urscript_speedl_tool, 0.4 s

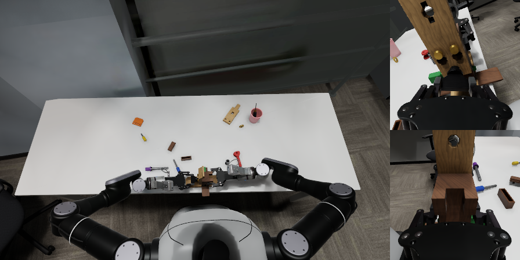R 49 1072 248, -97 25 -5, -5 0 100, 48. L -42 1083 243, 94 29 15, 4 35 -94, 38. Camera 1159, -2 90 43, 100 2 0

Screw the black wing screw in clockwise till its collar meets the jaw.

speedl(in_tool([0.000, 0.000, 0.000, 0.00, 0.00, 0.00]), a=5) # right
rq_move(236) # right
speedl(in_tool([0.000, -0.002, 0.001, 0.23, -0.01, 0.68]), a=5) # left
rq_move(255) # left
